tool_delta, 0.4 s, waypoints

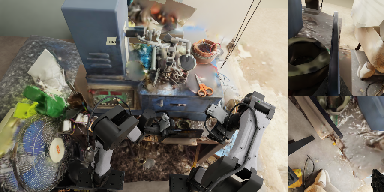R 322 696 279, -21 97 16, 62 1 78, 93. L 177 822 307, 96 27 -5, 0 -19 -98, 9. Camera 873, 2 84 54, 100 -2 0

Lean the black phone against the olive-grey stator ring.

R500500500500500500501 L493498499502497498535
